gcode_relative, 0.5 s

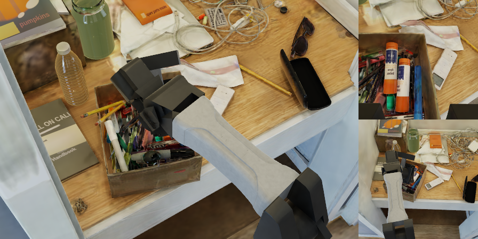R 546 89 137, 53 -40 -75, -37 -90 22, 24. Camera 72 322 940, 50 -25 -83, -45 -89 0

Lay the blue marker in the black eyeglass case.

G91 G1 X7.6 Y-3.0 Z-20.4 A0.0 B0.9 C0.4 S24.0
